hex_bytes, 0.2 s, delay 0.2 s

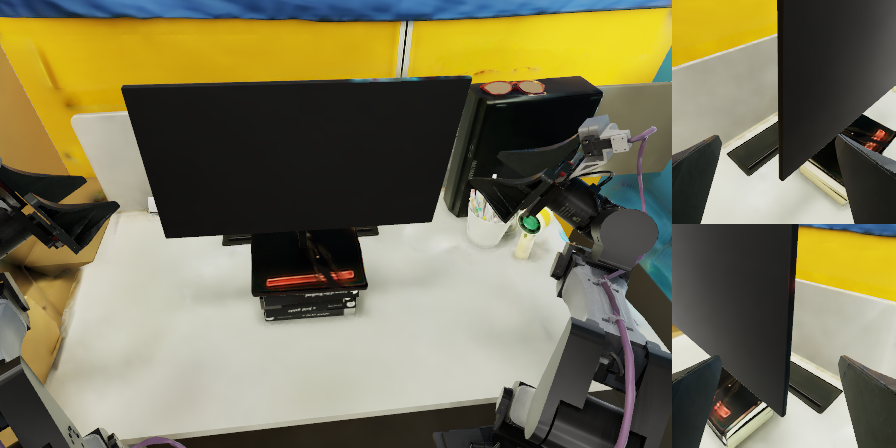R 243 384 531, -72 -30 63, 66 0 75, 87. L -354 389 478, 62 -20 76, 78 3 -62, 86. Camera 772, 0 69 73, 100 0 0

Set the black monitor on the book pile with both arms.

7F97FD7FA7FF7EE8210027F98038017F87F97F8015
